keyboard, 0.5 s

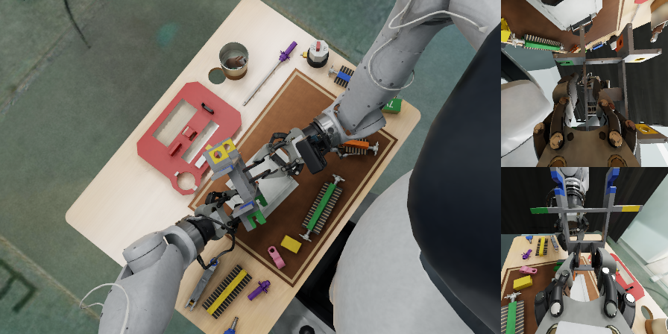R 22 885 153, -87 5 -50, -49 -25 83, 35. L -20 927 95, 64 54 55, -49 -27 83, 24. Camera 1109, 0 98 17, 100 0 0

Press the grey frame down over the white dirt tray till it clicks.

R> x35 L> a15 f7 s34 i8 e12 j9
